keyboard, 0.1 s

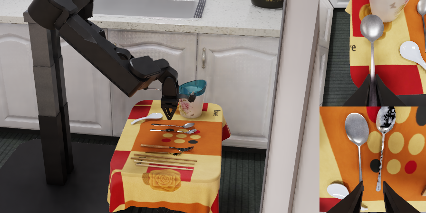R 43 980 1833, 0 100 0, -15 0 -99, 32. L -65 953 2057, 57 81 -10, -17 0 -99, 9. Base. Camera 1052, 0 46 89, 100 0 0

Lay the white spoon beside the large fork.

R> a20 r2 w8 k1 q4 z2 L> x9
